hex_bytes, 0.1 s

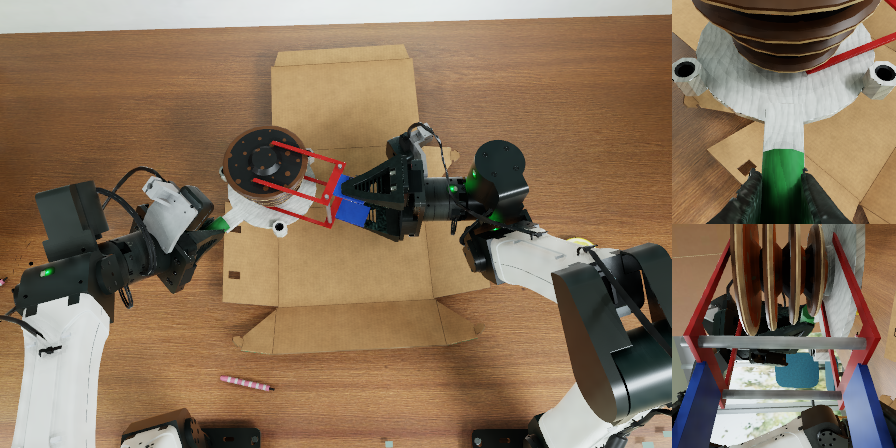R 0 669 293, -100 1 -1, 1 100 -5, 73. L -192 696 265, 59 62 52, 68 -2 -74, 20. Camera 867, -3 93 36, 100 3 0

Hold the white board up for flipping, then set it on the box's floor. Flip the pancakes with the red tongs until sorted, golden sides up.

8008008008008008003BA80F8268147E37FF817FFF
